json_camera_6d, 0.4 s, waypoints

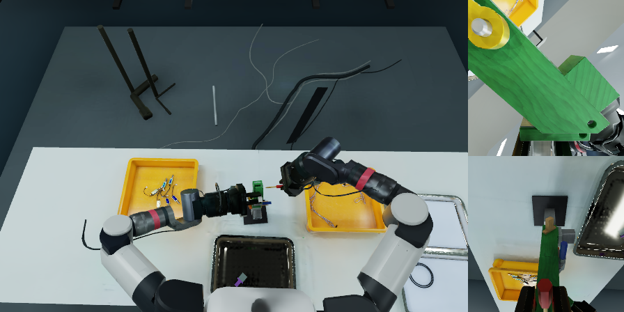R 183 110 1055, -32 44 84, 8 89 -44, 12. L 92 153 1047, 98 -12 17, -7 -95 -29, 14. Camera 1309, -2 -45 -89
{"right": {"position": [0.183, 0.110, 1.055], "rotation": [0.944, 0.076, 0.320, 0.078, 0.894, -0.442], "gripper": 0.012}, "left": {"position": [0.092, 0.153, 1.047], "rotation": [-0.202, -0.272, 0.941, -0.066, -0.955, -0.290], "gripper": 0.014}}

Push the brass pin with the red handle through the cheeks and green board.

{"right": {"position": [0.183, 0.110, 1.055], "rotation": [0.944, 0.076, 0.320, 0.078, 0.893, -0.443], "gripper": 0.000}, "left": {"position": [0.090, 0.153, 1.054], "rotation": [-0.215, -0.304, 0.928, -0.068, -0.943, -0.325], "gripper": 0.000}}
